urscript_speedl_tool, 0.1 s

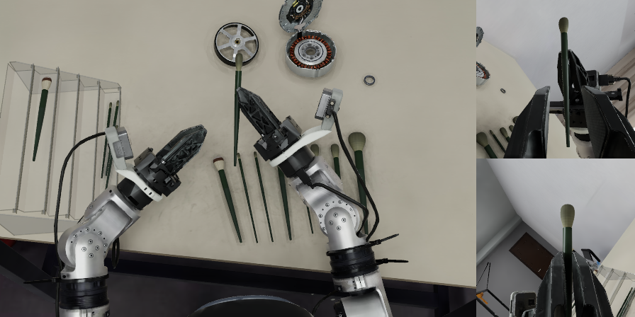R -6 627 405, -62 -40 67, 18 76 62, 7. L -70 652 359, 73 -28 62, 27 -72 -64, 25. Camera 849, -2 90 44, 100 2 0

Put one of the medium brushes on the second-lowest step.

speedl(in_tool([-0.005, -0.003, 0.010, 0.04, 0.02, 0.06]), a=5) # right
rq_move(255) # right
speedl(in_tool([-0.004, 0.007, 0.012, -0.07, 0.05, -0.02]), a=5) # left
rq_move(174) # left
